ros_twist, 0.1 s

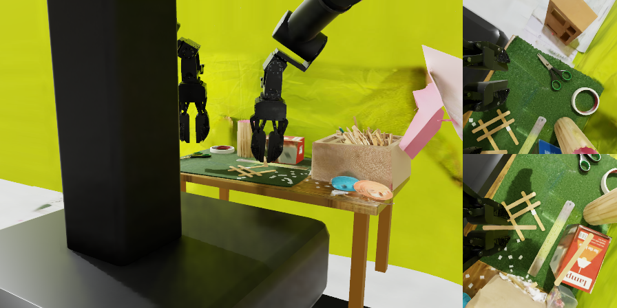R 274 -37 47, 10 13 -99, 52 -85 -6, 9. L 237 177 84, 12 8 -99, 50 -86 -1, 19. Camera -768 -576 310, 83 52 -21, 53 -85 0

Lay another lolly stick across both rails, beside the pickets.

right_twist: {linear: {x: 0.033, y: 0.072, z: -0.016}, angular: {x: 0.07, y: 0.04, z: 1.06}}
right_gripper: {position: 0.000}
left_twist: {linear: {x: 0.000, y: 0.000, z: 0.000}, angular: {x: 0.00, y: 0.00, z: 0.00}}
left_gripper: {position: 0.019}
